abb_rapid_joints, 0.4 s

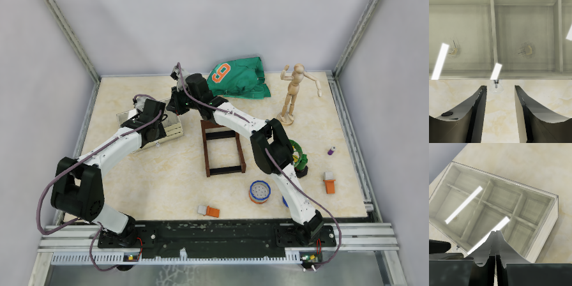R joints 41 136 116 -2 -20 17, 457 177 154, 43 83 -36, 72 -56 -41, 0. L joints -20 88 59 -25 -27 -34, 367 234 108, 64 25 -72, 37 -93 1, 31. Camera -165 -23 952, 50 2 -87, 0 -100 -3
T_ROB_R: MoveAbsJ [41.1,135.6,115.5,-2.2,-19.7,16.8], vmax, fine, tool0;
T_ROB_R: g_MoveTo 0.0;
T_ROB_L: MoveAbsJ [-20.5,87.6,59.3,-25.5,-27.3,-33.6], vmax, fine, tool0;
T_ROB_L: g_MoveTo 31.2;

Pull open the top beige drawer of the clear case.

T_ROB_R: MoveAbsJ [41.9,138.9,113.2,1.7,-19.2,16.4], vmax, fine, tool0;
T_ROB_L: MoveAbsJ [-19.9,88.6,58.1,-24.2,-26.2,-32.5], vmax, fine, tool0;
